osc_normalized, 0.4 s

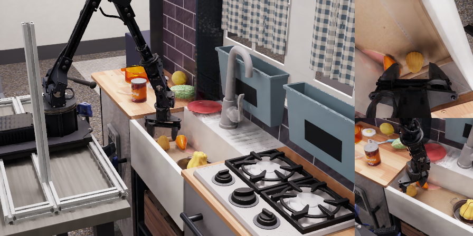R 286 33 91, 12 18 -98, -83 56 1, 53. Camera -195 -1134 697, 37 83 -41, 91 -41 0

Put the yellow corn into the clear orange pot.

[0.009, 0.038, -0.168, 0.001, 0.000, 0.001, -0.84]
